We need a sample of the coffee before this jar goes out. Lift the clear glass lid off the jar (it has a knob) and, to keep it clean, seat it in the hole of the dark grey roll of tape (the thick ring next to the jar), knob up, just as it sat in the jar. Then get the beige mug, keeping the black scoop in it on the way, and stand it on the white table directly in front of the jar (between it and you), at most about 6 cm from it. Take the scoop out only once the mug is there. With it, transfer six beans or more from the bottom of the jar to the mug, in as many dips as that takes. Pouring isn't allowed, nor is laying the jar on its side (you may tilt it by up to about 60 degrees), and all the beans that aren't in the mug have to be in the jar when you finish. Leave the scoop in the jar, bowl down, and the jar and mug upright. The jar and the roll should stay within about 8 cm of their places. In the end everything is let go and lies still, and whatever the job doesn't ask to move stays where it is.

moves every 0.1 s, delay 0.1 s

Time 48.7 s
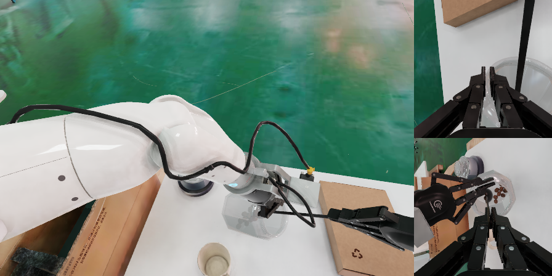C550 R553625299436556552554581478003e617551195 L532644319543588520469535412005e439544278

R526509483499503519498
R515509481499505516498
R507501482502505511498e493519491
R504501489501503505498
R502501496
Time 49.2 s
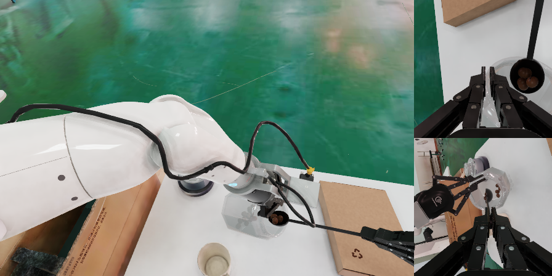C550 R564628291429542556534591475003e613560197 L532644319543588520469535412005e439544278

hold
hold
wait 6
R502498492501500501498
R504495484502501502498
R503495476502500503498
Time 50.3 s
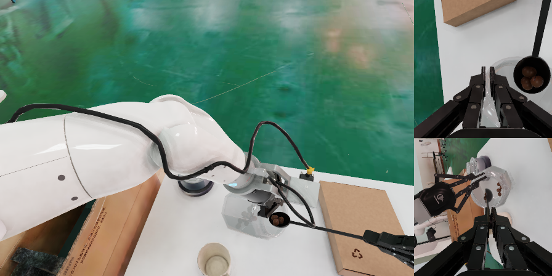C550 R564627288428539558532592477003e613560193 L532644319543588520469535412005e439544278

R501495473502498503498
R487497472502498504498
R476500472502499504498
R466507475
R463510482501501501498
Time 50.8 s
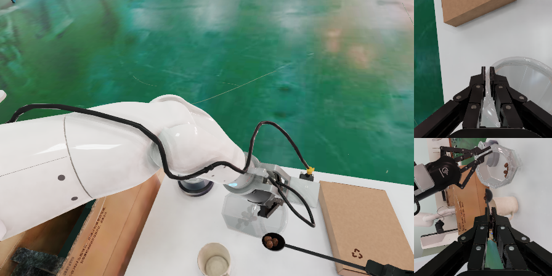C550 R557626275425533557527594481003e614562182 L532644319543588520469535412005e439544278

R459511490
R459513496
R461511501499500499498
R461509502498499498498
R466508503498498498498
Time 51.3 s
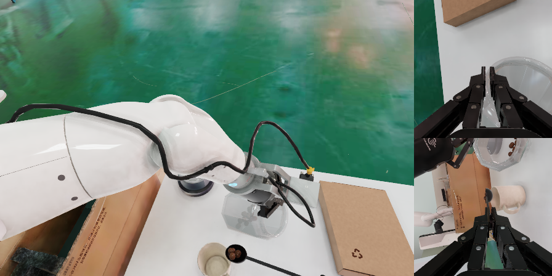C550 R536631272425534557527594481003e613563173 L532644319543588520469535412005e439544278

R472507504499497498498
R483509513500494496498
R491510519500490495498
R493508519507488489498
R488504512514486484498
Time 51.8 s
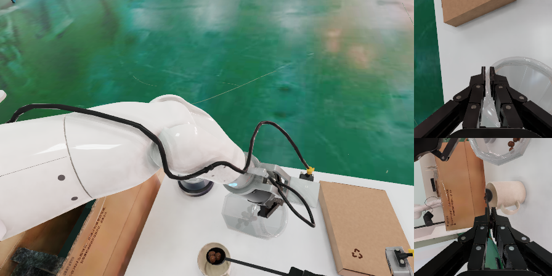C550 R527636278423540549536592483003e612565182 L532644319543588520469535412005e439544278

R486498505525480478498
R488492505535476474498
R489491501541474475498
R493494497544473477498
R493497493542473480498
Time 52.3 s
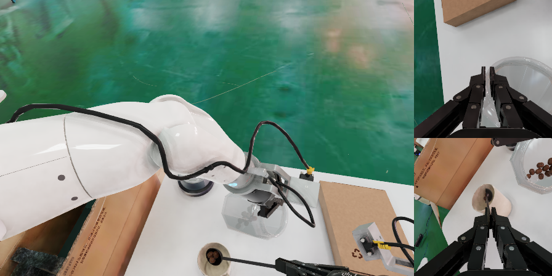C550 R521633280423546544563557552003e612564187 L532644319543588520469535412005e439544278

R491498491541472481498
R492499490542472480498
R492500488542473480498
R494502487542473480498
R495503488542472480498
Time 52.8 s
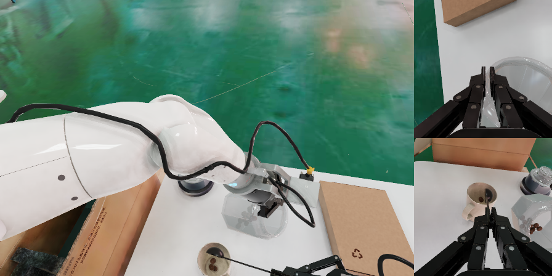C550 R517631275418544538521462590003e609569186 L532644319543588520469535412005e439544278

R498495489540473482498
R501487490539475484498
R510484489541476484498
R518486485542476482498
R533487490522488488498
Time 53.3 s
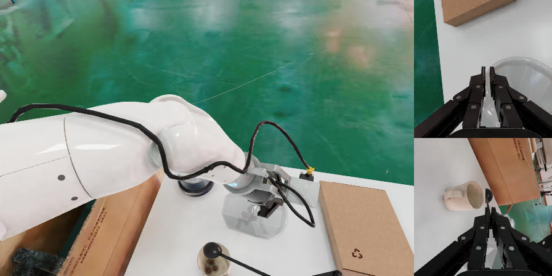C550 R519626269416544533470413540003e609569184 L532644319543588520469535412005e439544278

R543484498503501495498
R551478502496508496498
R551475500492510497498
R547478505495508495498
R542483511499507493498
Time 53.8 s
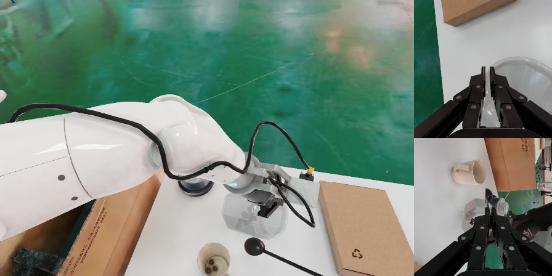C550 R541616268423551537463416539003e616558179 L532644319543588520469535412005e439544278

R528494525499506493498
R516504536497506493498
R495513540497503494498
R482520540498501495498
R474523539499499498498
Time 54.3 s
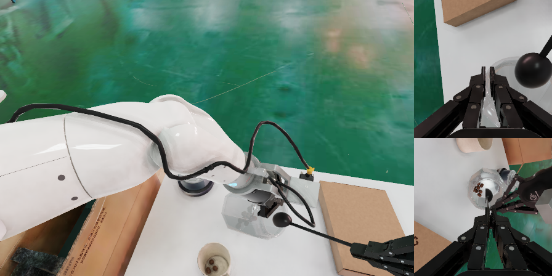C550 R550617283433562542458423548003e616555188 L532644319543588520469535412005e439544278

R475524539499498500498
R476523535
R476522530
R482518521
R486513513
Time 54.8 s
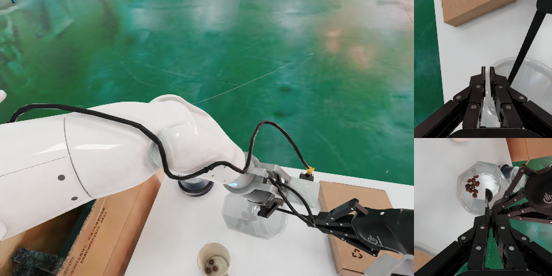C550 R538629300433563540457423548003e608563206 L532644319543588520469535412005e439544278

R493509509
R496508506
R500506504492507506498
R502505503483515511498
R503504501474525517498
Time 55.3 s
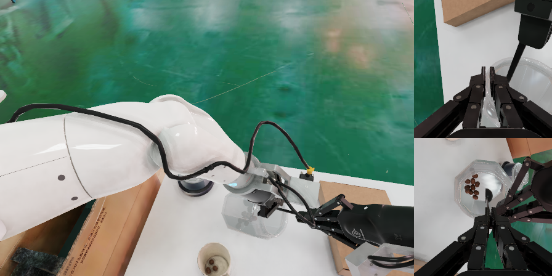C550 R536633303432562540466426558003e604565210 L532644319543588520469535412005e439544278

R502503500469531521498
R504507497467532521498
R504507497467531521498
R503506496467532521498e501505491
R503507495466533522498e502505488
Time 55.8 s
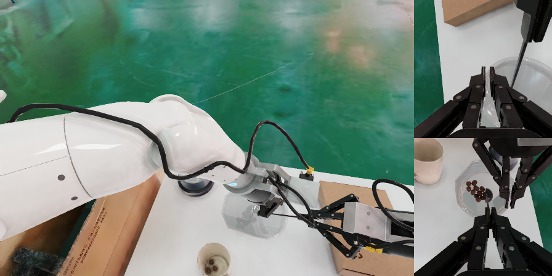C550 R537635304432559543535475590003e605566207 L532644319543588520469535412005e439544278

R503508492466533524498
R504509491467533525498
R503511488468531527498
R503512486468530529498
R502511488466530530498
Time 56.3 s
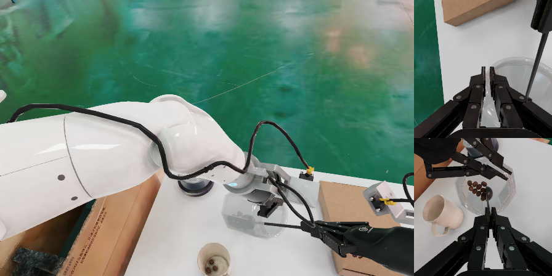C550 R539639300432555549573551544003e606569199 L532644319543588520469535412005e439544278

R500509490465529531498
R496507492471523528498
R495506494477518525498
R491503497488512521498
R491501499498508516498
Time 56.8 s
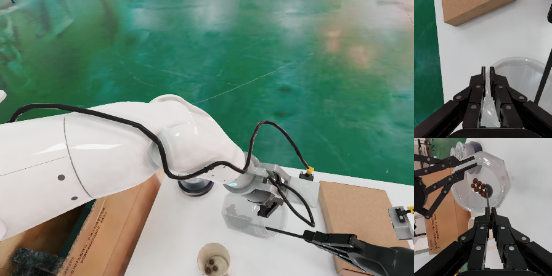C550 R540643296429545553541589479003e604572195 L532644319543588520469535412005e439544278

R496497504503505509498
R501494508505502504498
R513484508493501500498
R521478505480501496498
R529463507495492480498
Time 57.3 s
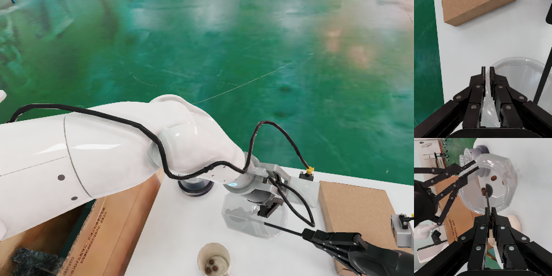C550 R541639298428542555528590468003e603574196 L532644319543588520469535412005e439544278

R526460503510484470498
R529472495508490484498
R535490487502498501498
R534506479499504512498
R526508480500506518498
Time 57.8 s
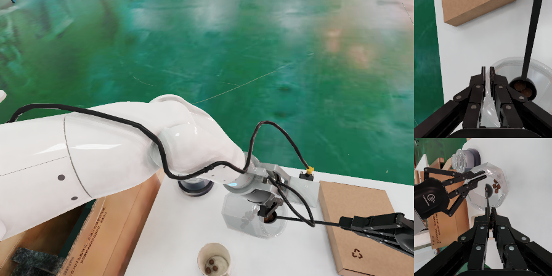C550 R557626296432554549550584477003e613558197 L532644319543588520469535412005e439544278

R514510477501507515498
R505503479504508512498
R504503486502505506498
R503502496
R500497502
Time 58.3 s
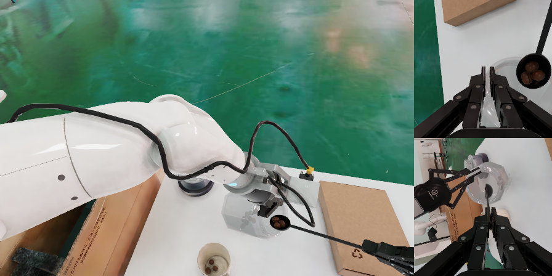C550 R563630287428539558531592476003e610565192 L532644319543588520469535412005e439544278

hold
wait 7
R501496493501499501498
R502493487
R500491480501499502498
R499491474502498502498e505497480
